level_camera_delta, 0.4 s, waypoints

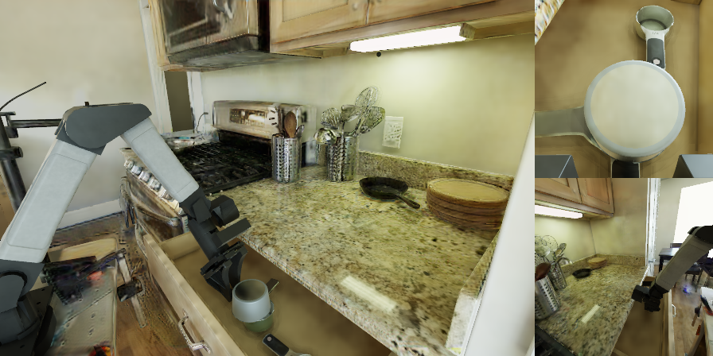R -96 465 494, 57 69 -46, -60 -4 -80, 22. Camera 361, -1 33 94, 100 3 0

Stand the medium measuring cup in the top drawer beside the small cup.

R498495512503480502478
